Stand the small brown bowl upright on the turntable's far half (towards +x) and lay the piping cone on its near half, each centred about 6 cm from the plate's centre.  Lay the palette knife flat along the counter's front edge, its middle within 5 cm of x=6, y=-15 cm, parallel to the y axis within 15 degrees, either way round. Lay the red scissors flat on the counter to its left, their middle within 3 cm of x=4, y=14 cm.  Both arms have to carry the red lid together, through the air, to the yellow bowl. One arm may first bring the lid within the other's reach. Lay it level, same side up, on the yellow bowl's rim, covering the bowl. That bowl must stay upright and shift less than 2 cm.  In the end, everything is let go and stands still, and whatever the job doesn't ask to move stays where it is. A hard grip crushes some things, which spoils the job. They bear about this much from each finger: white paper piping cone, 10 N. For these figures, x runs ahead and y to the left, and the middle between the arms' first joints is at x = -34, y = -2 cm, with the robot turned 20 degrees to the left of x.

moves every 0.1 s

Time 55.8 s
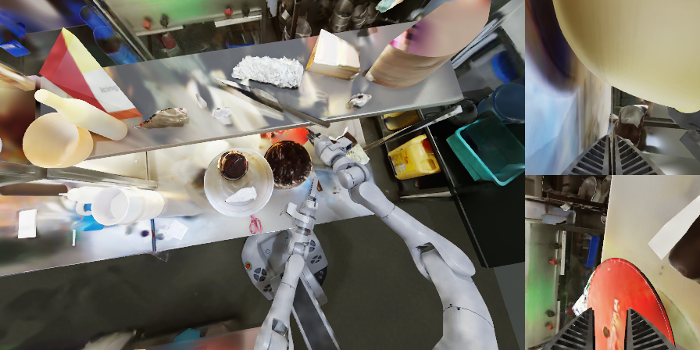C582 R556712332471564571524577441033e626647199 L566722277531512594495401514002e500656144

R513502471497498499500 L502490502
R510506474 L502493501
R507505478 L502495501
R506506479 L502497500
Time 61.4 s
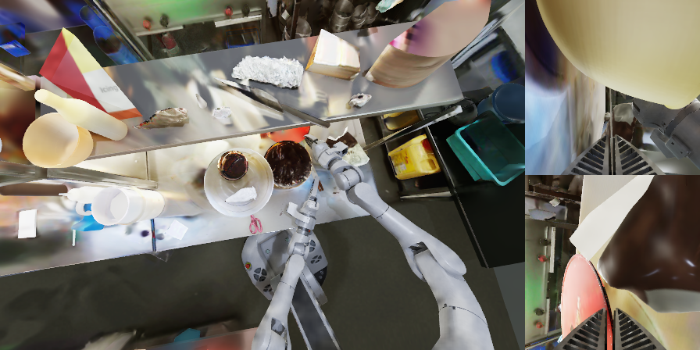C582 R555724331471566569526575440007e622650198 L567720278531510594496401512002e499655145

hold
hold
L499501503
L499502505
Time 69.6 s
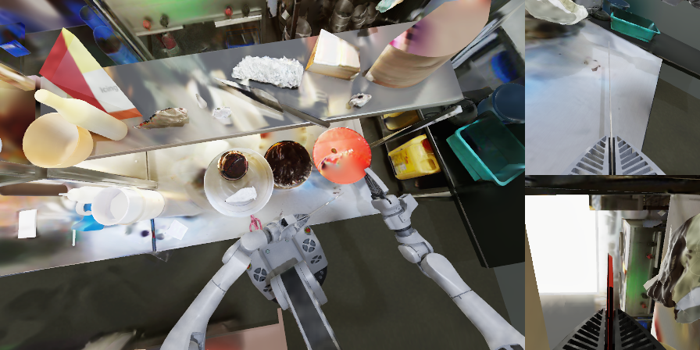C582 R606684281454505589502600495006e655628139 L554723231579557523547467418002e443628152

L488503502510516506498
L489503501509516506498
L490503501509514506498
L491503501509514506498e505495510
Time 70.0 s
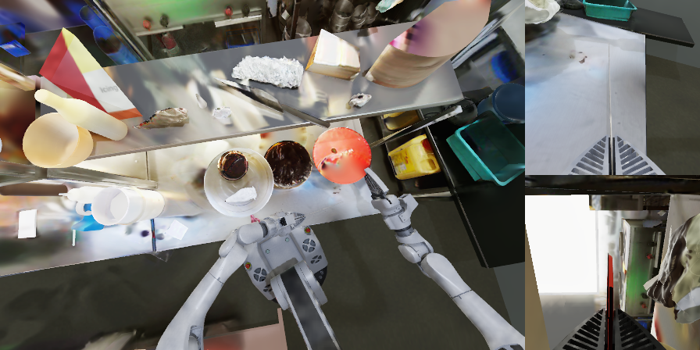C582 R606684281454505589502600495006e655628139 L549725231578561513530481406002e445624158

L493505500506511504498
L497505501504507502498
L498505500503504501498
L500505499
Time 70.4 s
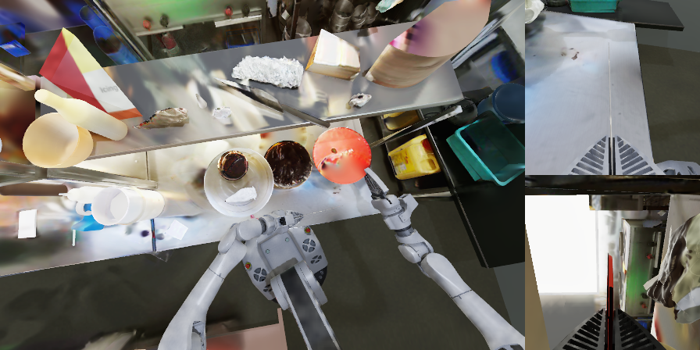C582 R606684281454505589502600495006e655628139 L548726232577563509522487403002e447624160

L500506498
L501507497
L501508496
L501508497
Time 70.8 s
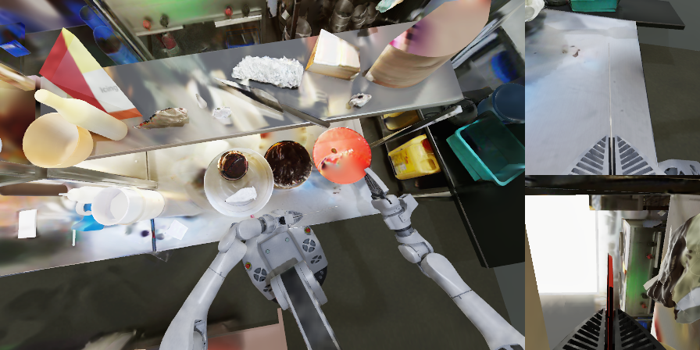C582 R606684281454505589502600495006e655628139 L547728232577563510522488403002e448624160

L501507497
L502504496
L502503496
L501503496
L501503496
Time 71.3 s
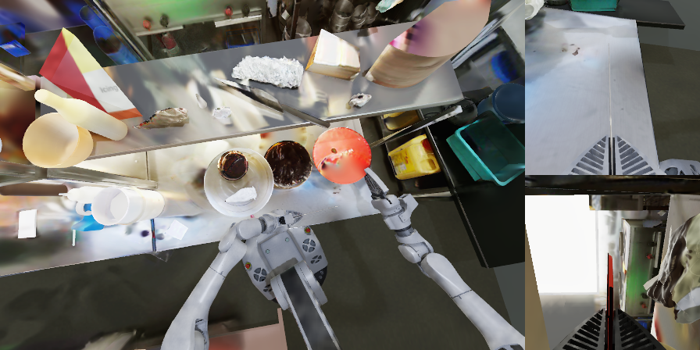C582 R606684281454505589502600495006e655628139 L548729232577563509522488403002e448625160

L501503497
L501501498
hold
hold
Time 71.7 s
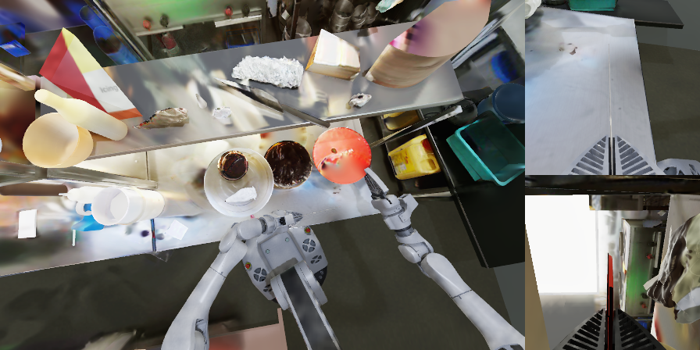C582 R606684281454505589502600495006e655628139 L548729231577563509521488403002e448625160

hold
hold
hold
L499500500500500500540
L499500500500500500540
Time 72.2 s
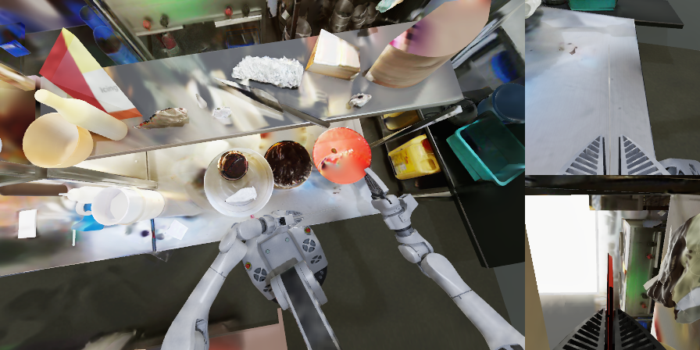C582 R606684281454505589502600495006e655628139 L548729231577563509522488403025e448625160

L500500500500500500530
L500500500500500500508
hold
hold
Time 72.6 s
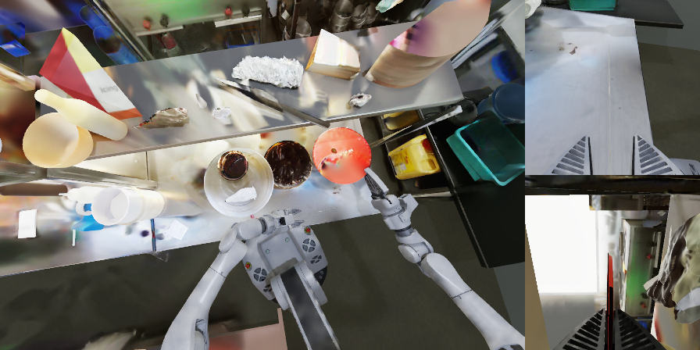C582 R606684281454505589502600495006e655628139 L548729231577563509522488403043e447625160

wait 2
L494488499
L488475499
L487469502499496499492
L489469504498492497492
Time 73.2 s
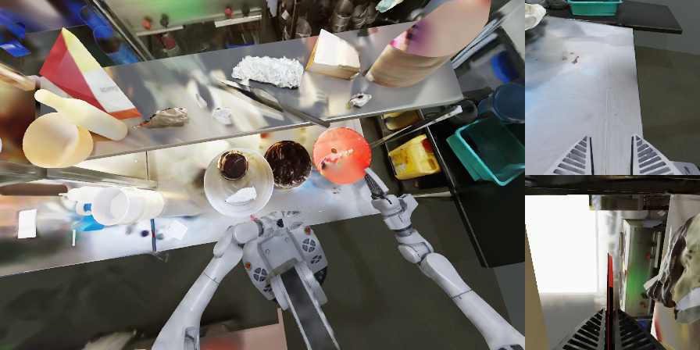C582 R606684281454505589502600495006e655628139 L545721230578562511524486404038e442622156

L495477504497487494500
L499483504496484492500
L503489500495483491500
L503489500495483491500e491517468
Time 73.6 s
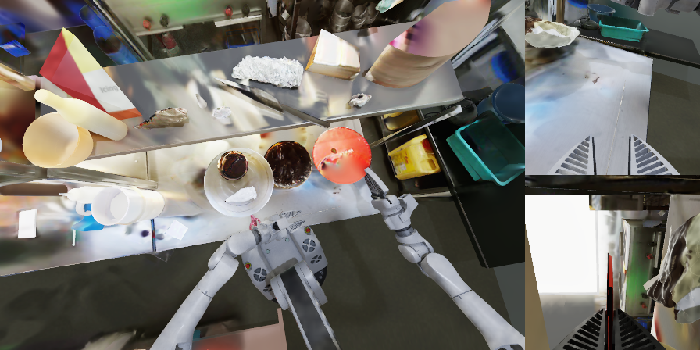C582 R606684281454505589502600495006e655628139 L545712233580554526543478412035e436623146

L504489499494483491500e493517467
L505490496493483491500
L505490497494483491500
L504489499495483491500
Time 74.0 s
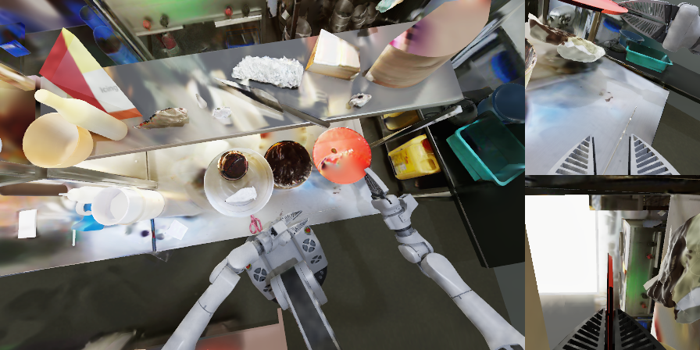C582 R606684281454505589502600495006e655628139 L547707233578546542559466427035e434629135

L505488499495483491500
L505487500495483491500
L506487501495484490500
L507487502495484489500
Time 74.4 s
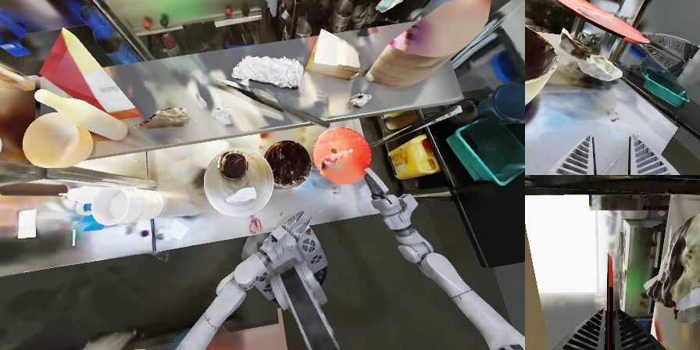C582 R606684281454505589502600495006e655628139 L548702235572539557569453445035e435634125

L508488504495485488500e512520478
L510488505495486486500e515521480
L514490507494488484500
L514490510495489484500
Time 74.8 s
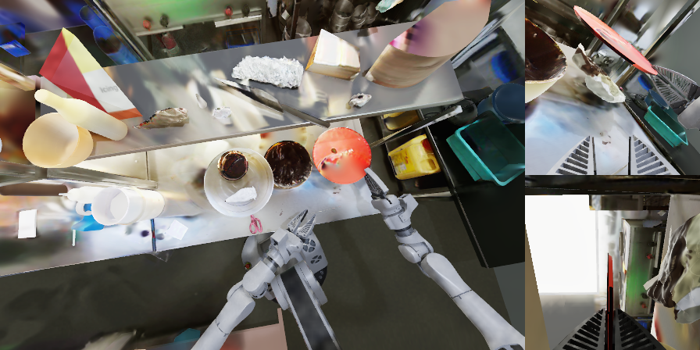C582 R606684281454505589502600495006e655628139 L552697237567530568567436462035e440642119

L511491514496489484500
L512492515495490483500
L513492516495490482500
L513491516496491482500
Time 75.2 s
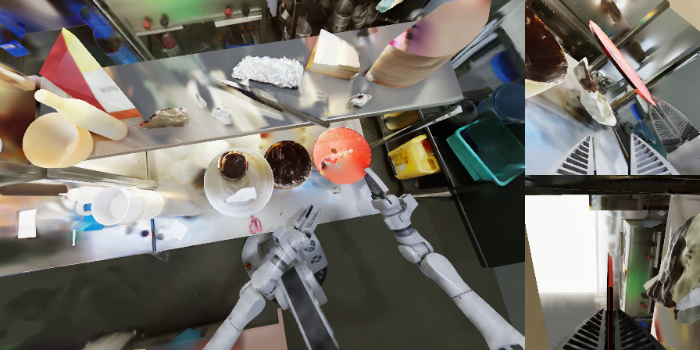C582 R606684281454505589502600495006e655628139 L557694243562519576555420475035e449649117

L513491515496491482500
L512491516496490482500e532521493
L513491515495490482500e534520493
L515492513495491482500
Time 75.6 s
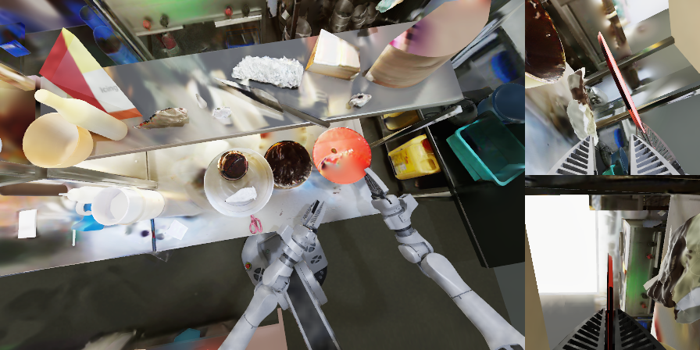C582 R606684281454505589502600495006e655628139 L562691249555510583536408487035e461657115

L513491515496491482500
L511492515496491483500
L507495510497494489500
L505495508498495491500
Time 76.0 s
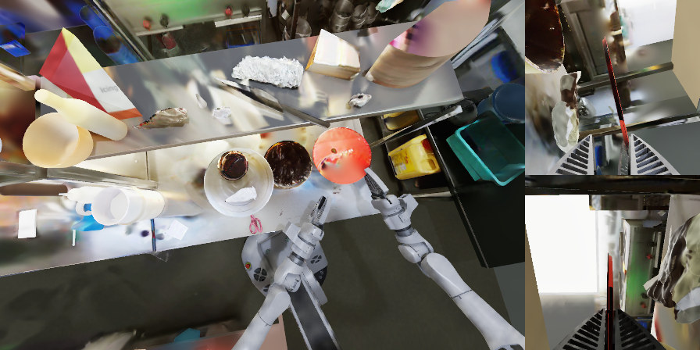C582 R606684281454505589502600495006e655628139 L566688253548503588519402494035e471661115

L504495510498495491500
L505496509498495491500
L503496508498496493500
L502498505498497495500
